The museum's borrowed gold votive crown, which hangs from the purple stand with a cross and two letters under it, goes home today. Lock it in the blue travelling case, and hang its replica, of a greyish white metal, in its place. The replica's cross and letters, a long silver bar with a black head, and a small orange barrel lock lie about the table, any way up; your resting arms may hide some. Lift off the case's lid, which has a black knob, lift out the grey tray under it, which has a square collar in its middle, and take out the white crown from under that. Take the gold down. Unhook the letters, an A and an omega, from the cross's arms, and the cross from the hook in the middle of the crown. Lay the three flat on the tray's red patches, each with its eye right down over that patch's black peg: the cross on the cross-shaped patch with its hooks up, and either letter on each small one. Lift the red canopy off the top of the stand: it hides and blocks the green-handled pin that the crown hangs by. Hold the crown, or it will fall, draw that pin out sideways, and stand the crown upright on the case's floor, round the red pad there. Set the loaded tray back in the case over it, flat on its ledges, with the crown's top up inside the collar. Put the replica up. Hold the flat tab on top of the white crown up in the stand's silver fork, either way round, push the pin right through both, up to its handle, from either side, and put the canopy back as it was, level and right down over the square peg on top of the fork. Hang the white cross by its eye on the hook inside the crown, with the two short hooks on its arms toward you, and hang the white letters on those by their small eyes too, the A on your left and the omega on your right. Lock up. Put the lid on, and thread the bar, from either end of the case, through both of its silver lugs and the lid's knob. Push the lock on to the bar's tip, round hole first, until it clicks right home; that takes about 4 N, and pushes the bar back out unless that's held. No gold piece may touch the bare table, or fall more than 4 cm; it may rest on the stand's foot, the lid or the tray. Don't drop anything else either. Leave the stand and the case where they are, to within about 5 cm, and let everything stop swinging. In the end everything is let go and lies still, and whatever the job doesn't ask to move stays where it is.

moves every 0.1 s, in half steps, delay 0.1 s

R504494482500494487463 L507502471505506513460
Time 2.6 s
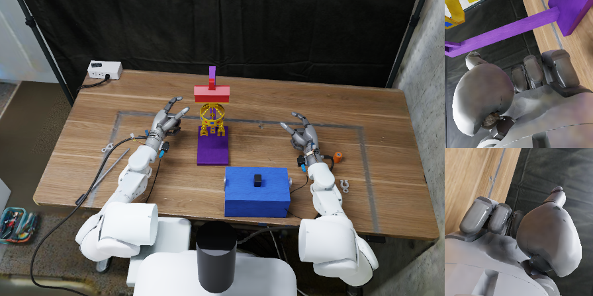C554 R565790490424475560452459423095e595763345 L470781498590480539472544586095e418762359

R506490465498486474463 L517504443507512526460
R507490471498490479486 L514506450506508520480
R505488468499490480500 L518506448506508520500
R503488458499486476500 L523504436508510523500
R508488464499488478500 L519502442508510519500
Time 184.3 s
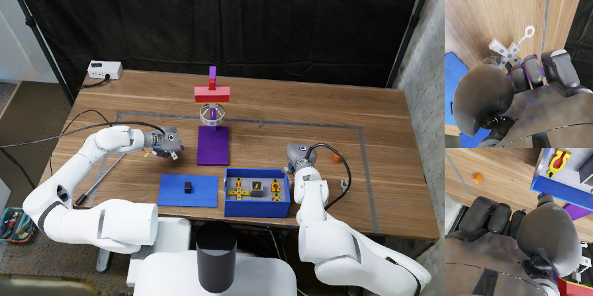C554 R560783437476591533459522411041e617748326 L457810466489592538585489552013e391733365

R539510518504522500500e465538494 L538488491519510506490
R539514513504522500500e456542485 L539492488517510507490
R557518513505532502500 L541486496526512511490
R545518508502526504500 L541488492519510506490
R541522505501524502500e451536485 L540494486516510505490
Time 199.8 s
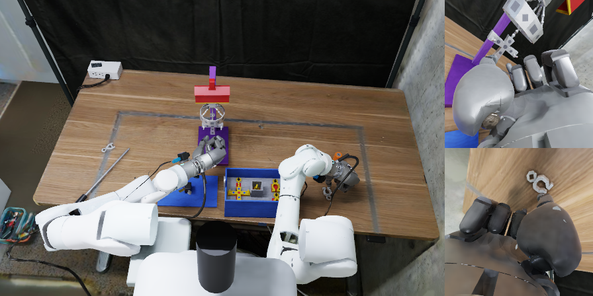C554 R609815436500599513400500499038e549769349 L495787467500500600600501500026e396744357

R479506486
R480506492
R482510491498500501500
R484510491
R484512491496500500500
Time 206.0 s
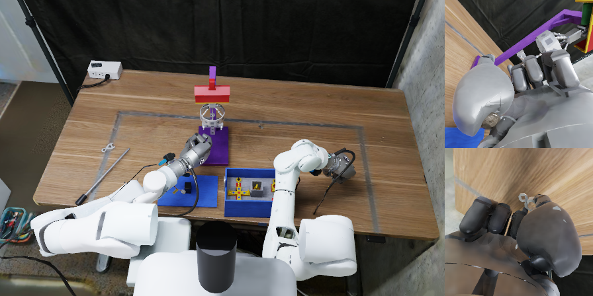C554 R607809444501597525400501500026e548768352 L480792471485514598597481517037e394743353

R509478529505492493490 L450512508493486486500
R497484524500484487490e528508489 L449514507490486485500
R491486530499472480490e536514479 L438514508486480478500
R477488533497464477490 L428516509485478476500
R465488532495464478490 L431516507484478474500
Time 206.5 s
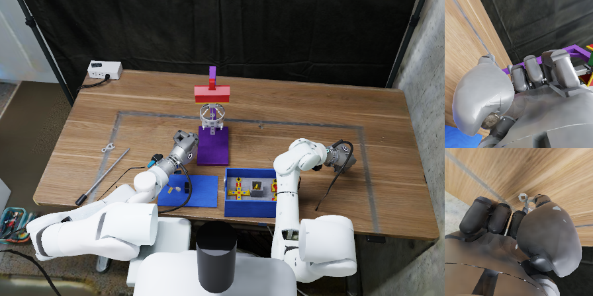C554 R607804453508596528402513484026e553769350 L466795473474528592587466535037e393742350

R451488535496464480490 L433514506486478473500
R444488534496464480490 L433514506486478473500
R435488532494466480490 L435516505485478476500
R432490529493466483490 L438514508485478476500
R454494520496478488490 L460506505492486484500
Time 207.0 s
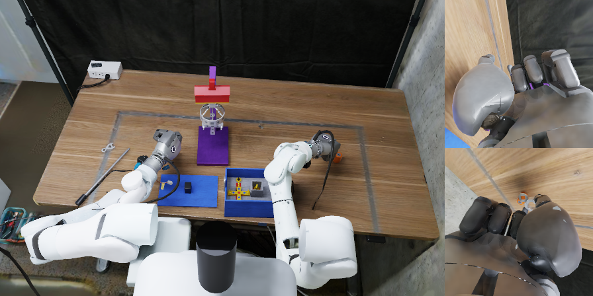C554 R594801461516595528415528455026e556771345 L451799474466548581568453556037e391740347

R456492514495480487490 L461504507493488486500
R444488518493474483490 L451512506488484481500
R449494516493478488490 L458506506493486486500
R450492513495478487490 L458506506492486484500
R442486515494474480490 L449512507488482477500
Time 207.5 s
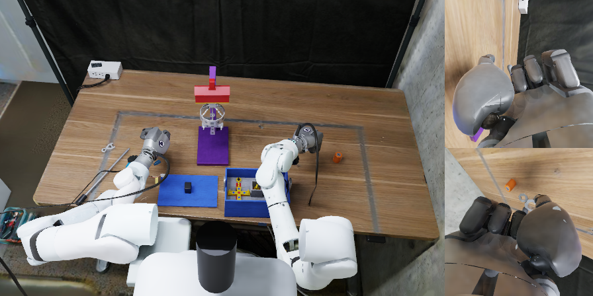C554 R581798466522594527431535437026e558771344 L440802475465562570551449570037e390738346

R454490511497480486490 L457504509493486486500
R451490510496478484490 L457504509493486486500
R443482512493472479490 L449512507488482477500
R454488506495480487490 L460506505493488486500
R455484506499482485490 L460504505493486486500
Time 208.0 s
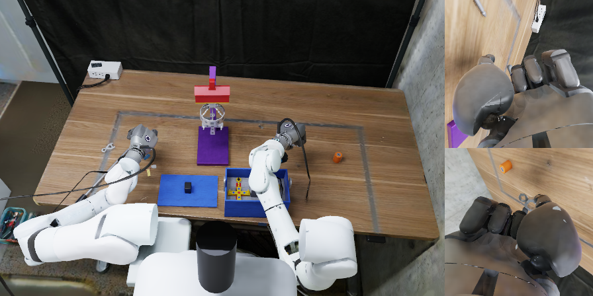C554 R569794469530591529450540424026e560771344 L430804477468573560533449579037e389737346

R445482507497474477490 L453512505486482478500
R427480507496468475490 L441510509484478474500
R426478505496468475490 L440506511487478475500
R454486502499480485490 L462500509493488488500
R454488499499480485490 L464502508493488486500
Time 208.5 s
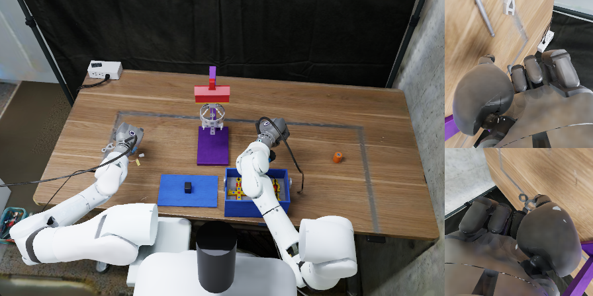C554 R555790471539586534475545414026e563772343 L419807478475585546510455589037e388735345

R444486498500474479490 L456510507486482478500
R453490498501480486490 L462504509493486486500e504508498
R452490496501480484490 L464500512493486486500e504510500
R443488494499474478490 L457510509488482477500
R428488493502468474490 L442508515486476473500
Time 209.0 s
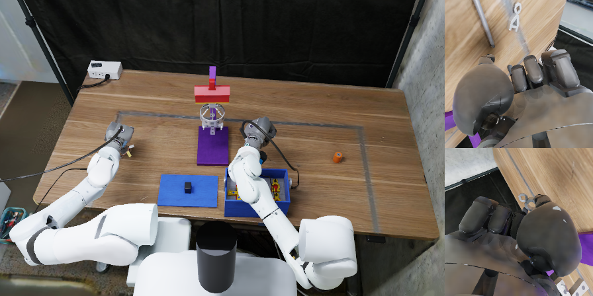C554 R543787470545580541498547412026e567772343 L411810478484592535492464593037e388735346

R432488491505468475490 L443502521486476473500
R437492488505468475490 L448502521486478473500
R442490488505468475490 L449502523487478475500
R449492489507468474490 L452502521487476475500
R453490489509470475490 L457502518488476473500
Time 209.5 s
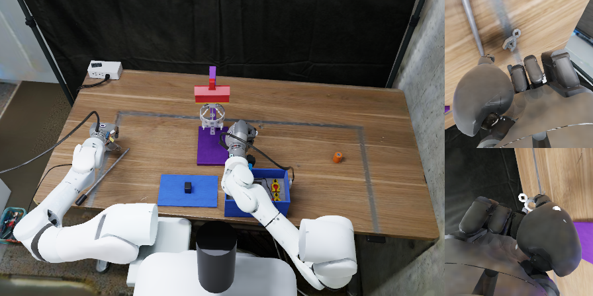C554 R528784468547567557533547418026e574771343 L399814481501598519467483593037e389737349

R459494486507470476490 L464500517488476473500
R459494486507468476490 L465502516486476473500
R462494484507468476490 L481496515493486483500
R464496483508466477490 L490492512500496496500
R465496480508466477490 L499494507
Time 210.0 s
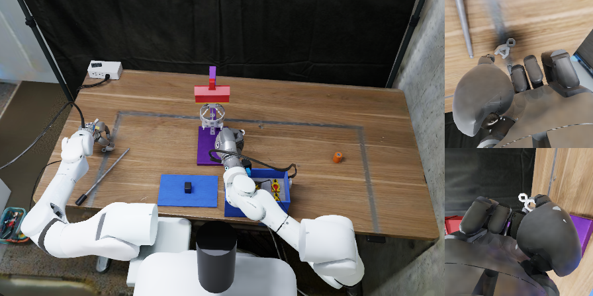C554 R517782465542553574563542434026e584768343 L393816483518598510450500587037e392739355

R467498481507468478490 L499498503
R465498480507466478490
R468500483508466477490
R472504485509466479490
R474506489509466479490
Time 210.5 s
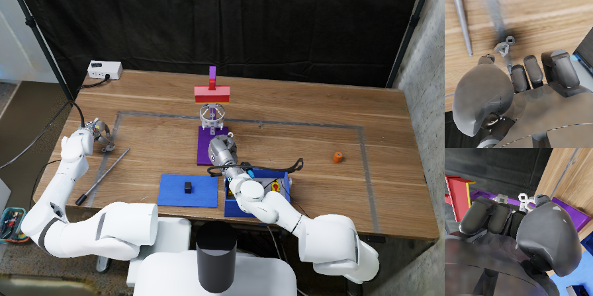C554 R508782460526540588586531460026e596763345 L393815484518598511450500587037e392739355

R479506495508468477490
R480506501510470476490
R487508509513470477490
R494516514513470477490
R503518523509480484490
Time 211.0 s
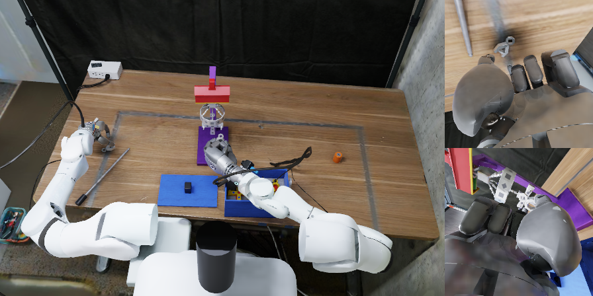C554 R502783460506528596598516489026e604756350 L393815484518598511450500587037e392739355

R506512524509490491490
R504508520506496494490
R501508515505498497490
R501504515
R503508514504500500490
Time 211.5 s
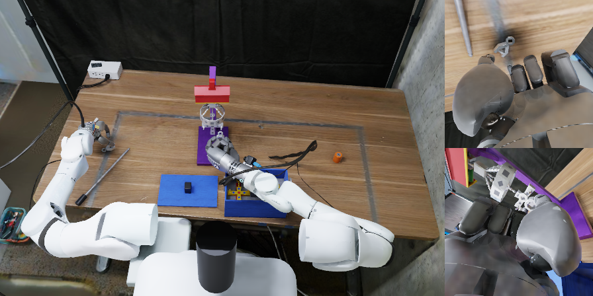C554 R502784465500522598599510497026e605754353 L393815484518598511450500587037e392739355

R501506515
R499508512504500498490
R502504508
R502504504
hold
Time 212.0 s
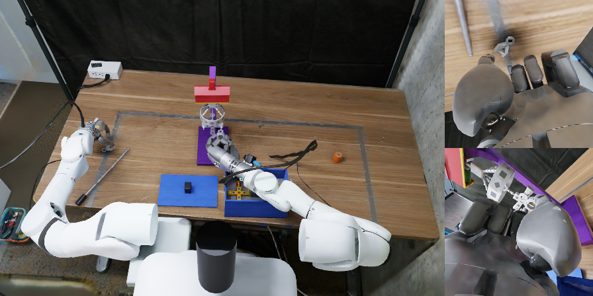C554 R503785467501518598600509498026e604755354 L393815484518598511450500587037e392739355

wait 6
R503502501498500501490
R505504504496498502490
R506504511
R507502517
R506502515
